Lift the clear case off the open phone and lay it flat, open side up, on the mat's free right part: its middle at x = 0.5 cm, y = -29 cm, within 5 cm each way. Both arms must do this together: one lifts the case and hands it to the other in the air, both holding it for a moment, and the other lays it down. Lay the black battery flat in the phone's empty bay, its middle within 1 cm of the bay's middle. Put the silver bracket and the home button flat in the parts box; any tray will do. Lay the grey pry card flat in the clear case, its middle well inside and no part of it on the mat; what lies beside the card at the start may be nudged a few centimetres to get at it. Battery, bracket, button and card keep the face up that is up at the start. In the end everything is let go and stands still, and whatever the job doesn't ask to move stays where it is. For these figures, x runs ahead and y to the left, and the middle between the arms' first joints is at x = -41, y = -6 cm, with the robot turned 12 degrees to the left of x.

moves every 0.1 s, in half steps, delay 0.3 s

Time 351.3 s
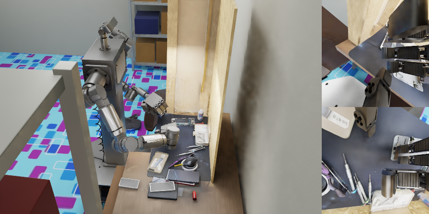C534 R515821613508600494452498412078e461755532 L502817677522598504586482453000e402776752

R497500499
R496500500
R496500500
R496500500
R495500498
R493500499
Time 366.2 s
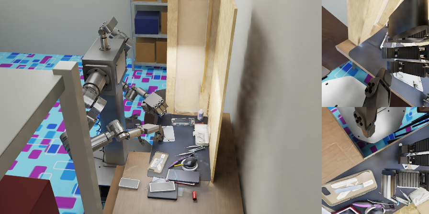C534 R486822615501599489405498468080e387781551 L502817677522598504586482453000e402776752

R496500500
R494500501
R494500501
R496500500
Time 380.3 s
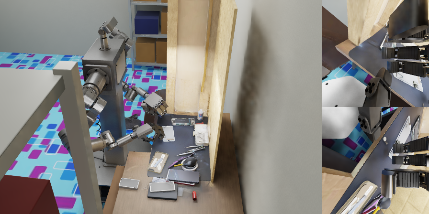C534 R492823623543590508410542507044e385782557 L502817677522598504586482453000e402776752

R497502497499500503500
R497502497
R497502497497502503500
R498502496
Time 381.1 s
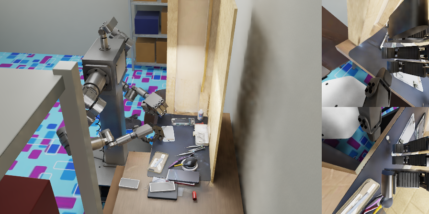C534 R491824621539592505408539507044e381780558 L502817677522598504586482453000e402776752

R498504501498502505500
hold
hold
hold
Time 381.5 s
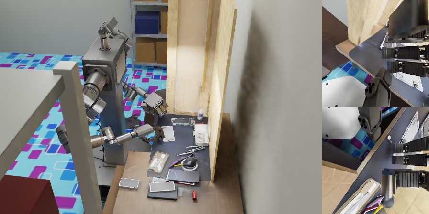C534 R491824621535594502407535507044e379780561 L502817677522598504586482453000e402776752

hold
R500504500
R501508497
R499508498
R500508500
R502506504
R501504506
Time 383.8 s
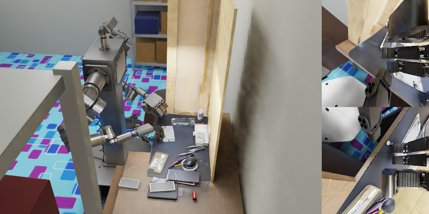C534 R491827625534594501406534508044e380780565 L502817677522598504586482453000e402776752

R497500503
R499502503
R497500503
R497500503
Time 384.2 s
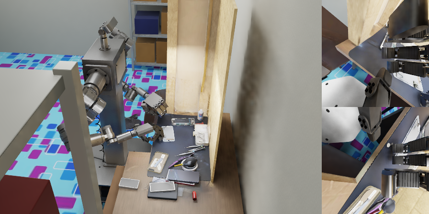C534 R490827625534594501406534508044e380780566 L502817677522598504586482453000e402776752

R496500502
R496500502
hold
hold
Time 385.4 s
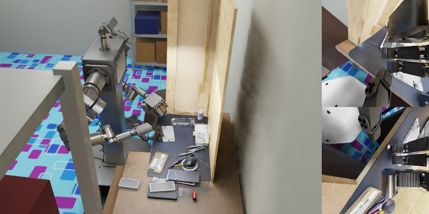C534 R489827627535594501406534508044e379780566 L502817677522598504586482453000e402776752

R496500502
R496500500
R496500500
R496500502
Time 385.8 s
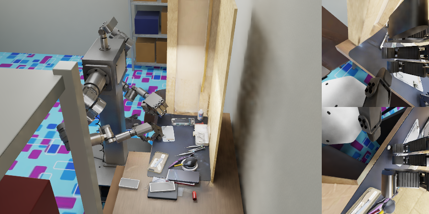C534 R489827627535594501407534509044e379780566 L502817677522598504586482453000e402776752

R496500502
R496500500
R496500500
hold
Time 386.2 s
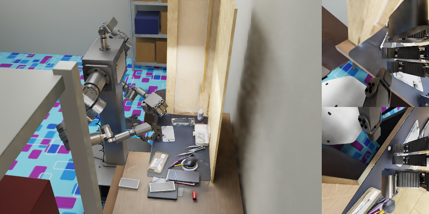C534 R488827627535594501407534509044e378780566 L502817677522598504586482453000e402776752

hold
hold
hold
R502496499
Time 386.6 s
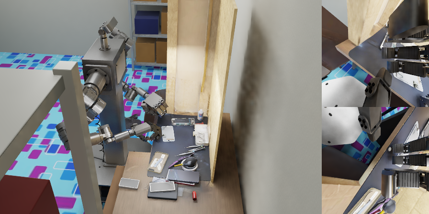C534 R487827627534594501406534509044e378779566 L502817677522598504586482453000e402776752

R504492498
R505494498
R505498498
R505500498
R505500498
R505498498
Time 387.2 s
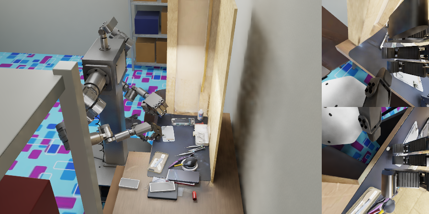C534 R488826627534594502406534508044e378779566 L502817677522598504586482453000e402776752

R504498498
R504500498
R504500498
R504500498
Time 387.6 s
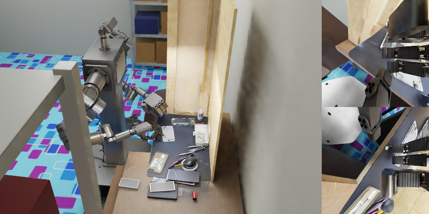C534 R489825627535594502406534508044e378780566 L502817677522598504586482453000e402776752

R504500498
R505500498
R505500498
R504500498
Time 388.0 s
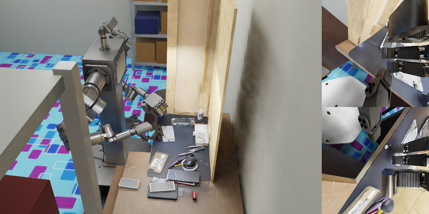C534 R489825627535594502406534508044e379780566 L502817677522598504586482453000e402776752

R504500498
R504500498
hold
hold
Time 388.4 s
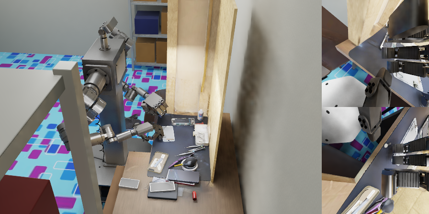C534 R490825626535594502406534508044e379780566 L502817677522598504586482453000e402776752

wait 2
R502502499
R502504499
R500504500
hold
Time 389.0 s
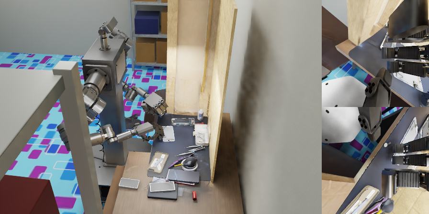C534 R491825626535594502406534508044e380780566 L502817677522598504586482453000e402776752

R500504500
R500506500
R502506499
R502504499
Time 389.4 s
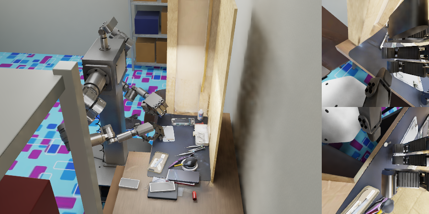C534 R491826626535594502406534508044e380780566 L502817677522598504586482453000e402776752

R500504500
R500504500
R500504500
R500506500
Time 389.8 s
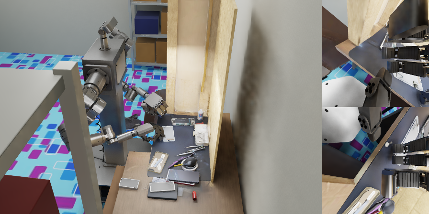C534 R491827626535594502406534508044e381781566 L502817677522598504586482453000e402776752

R500506500
R500500500
R500500500
hold
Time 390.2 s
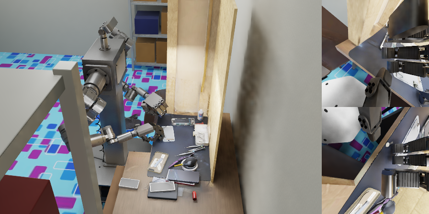C534 R491827626535594502407535509044e381781566 L502817677522598504586482453000e402776752

hold
R497500499
R493500499
R496500500
R496500500
R494500501
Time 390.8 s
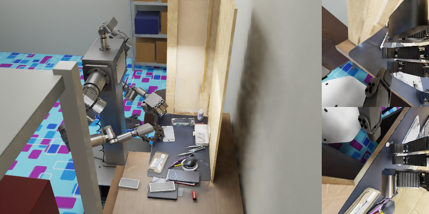C534 R491827626535594502407535509044e381781566 L502817677522598504586482453000e402776752

R494498501
R496498500
R496500502
R497500503
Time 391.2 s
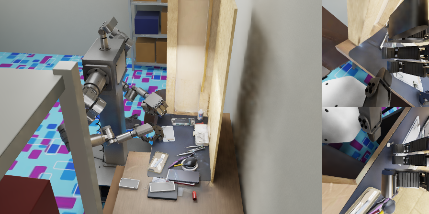C534 R490827626535594502407535509044e380780565 L502817677522598504586482453000e402776752

R497500503
R495500502
R495500502
R496502502
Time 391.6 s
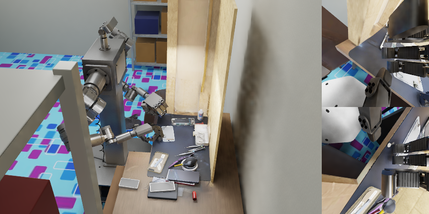C534 R490827626535594502407535509044e380780565 L502817677522598504586482453000e402776752

R495500502
R495500502
R496500502
R495500502
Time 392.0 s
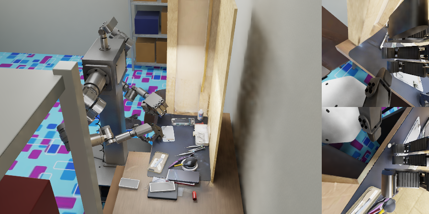C534 R489827626536593501407535509044e379780566 L502817677522598504586482453000e402776752

R495502502
hold
hold
hold
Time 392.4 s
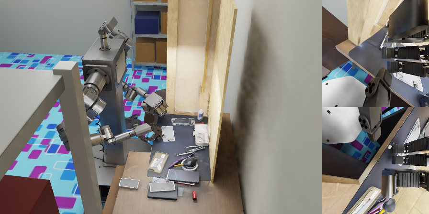C534 R488827626535593501407535509044e379780566 L502817677522598504586482453000e402776752

hold
R498500501
hold
R498498501
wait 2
R500500500
hold
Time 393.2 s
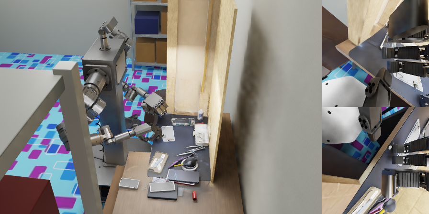C534 R488827626535594501407535509044e378780566 L502817677522598504586482453000e402776752

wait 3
R497498499
R496498500
R496500502
R496500502
R496500500
hold
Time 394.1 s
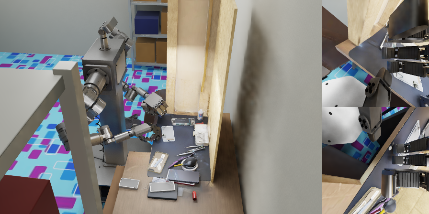C534 R487827626535594501407535509044e378779566 L502817677522598504586482453000e402776752

R497500499
R496500500
R496500500
hold
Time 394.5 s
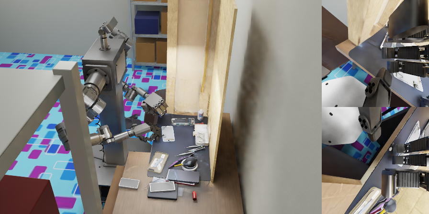C534 R486827626535594501407535509044e378779566 L502817677522598504586482453000e402776752

hold
hold
hold
R497500499
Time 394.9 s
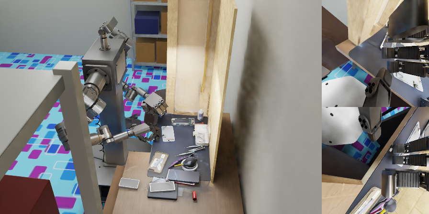C534 R485827626535594501407535509044e377779565 L502817677522598504586482453000e402776752

hold
R497500499
R496500500
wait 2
R501496502
R503492503
R505486502
R508480503
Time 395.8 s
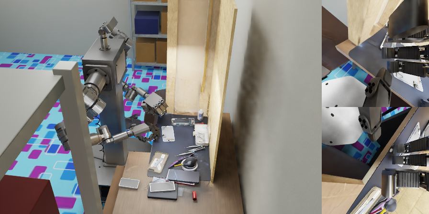C534 R485827626535594501407535509044e376779565 L502817677522598504586482453000e402776752

R505488502
hold
hold
hold
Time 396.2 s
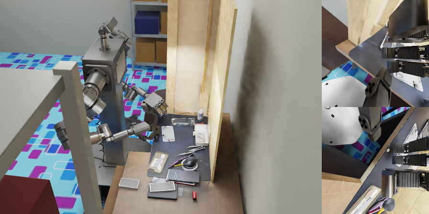C534 R486825627534594501406534508044e376778566 L502817677522598504586482453000e402776752

R507498506502500495494
R513496514505500491494
R515496515505500491500
R514498511505500491500
R511498510503500492500
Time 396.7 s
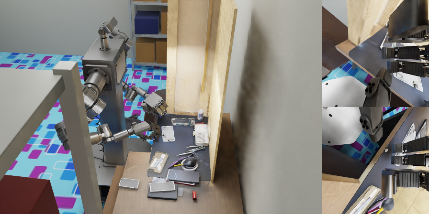C534 R487824628536593502407536509035e377779566 L502817677522598504586482453000e402776752

R511496510503500492500
R510498509503500492493
R510500507503500492493
R510502507504500494500
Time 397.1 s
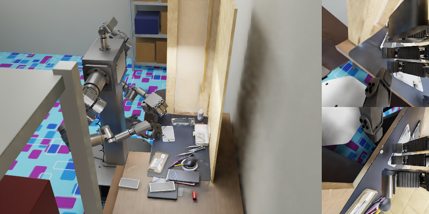C534 R489824630542591505410541510035e382781566 L502817677522598504586482453000e402776752

R509502505504500494500
R507500506502500495500
R507500506502500495500
R506502504
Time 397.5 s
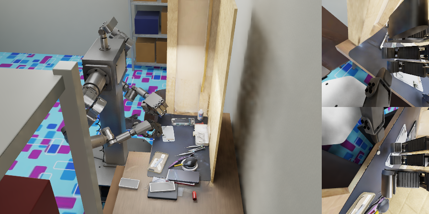C534 R491824632547588508412546511027e386783567 L502817677522598504586482453000e402776752

R505500502502502495500
R505500502
R506500504501500497500
R503500503
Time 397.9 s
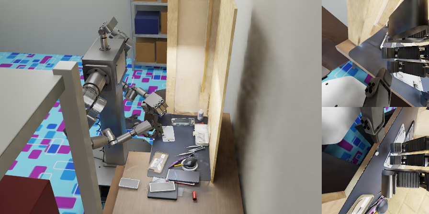C534 R493824633550586509413549512027e389784567 L502817677522598504586482453000e402776752

R503500503501500497500
R504502500
R504502500501500497500
R503502501
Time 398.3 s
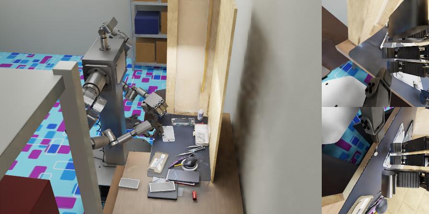C534 R493825634552585509415550513027e391784568 L502817677522598504586482453000e402776752

R503502501
R504502500501500497500
R504502500
R505502502
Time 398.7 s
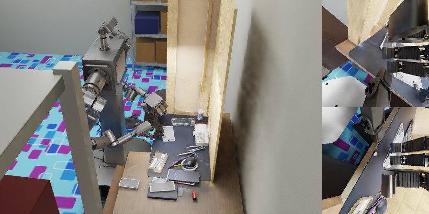C534 R494825634553584510415552513027e393785569 L502817677522598504586482453000e402776752

R504502500502500499500
hold
hold
hold
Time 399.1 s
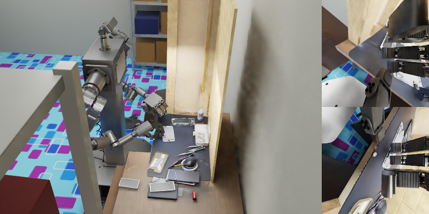C534 R495825634554584511416553513027e395785569 L502817677522598504586482453000e402776752

hold
R501498497
R500498496
R500498496
R500498496499500498500
R500500496
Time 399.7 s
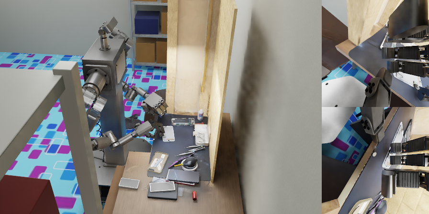C534 R495825634554583511416553513027e395785569 L502817677522598504586482453000e402776752

R500498496
R500500496
R500500496
hold
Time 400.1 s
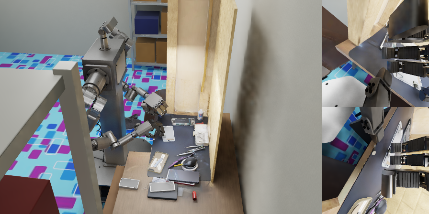C534 R495825634555583511416553514028e395785569 L502817677522598504586482453000e402776752

R500500496
R499500494
R500500496
R499500498
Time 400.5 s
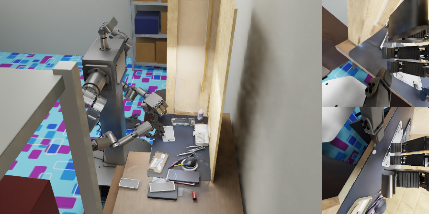C534 R495825633555583511417553513028e395785568 L502817677522598504586482453000e402776752

R498498496
R499500494
R500500496
hold
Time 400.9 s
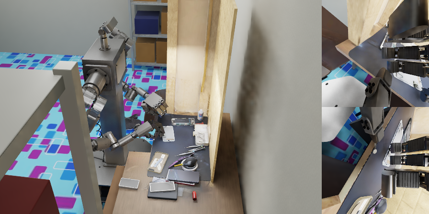C534 R495825632555583511417554513028e395785568 L502817677522598504586482453000e402776752

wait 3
R501500497
R500500496
hold
R500500496
R500500496
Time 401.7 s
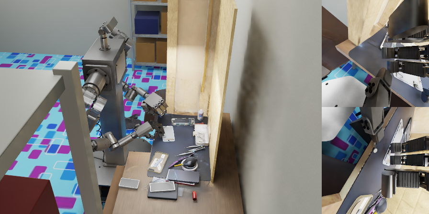C534 R495825631555583511417554513028e395785567 L502817677522598504586482453000e402776752

R498500496
R498500496
R500500496
hold
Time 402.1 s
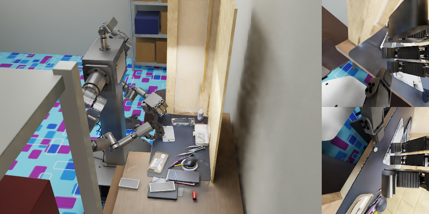C534 R495824631555583511417554513028e395785566 L502817677522598504586482453000e402776752

hold
hold
hold
hold
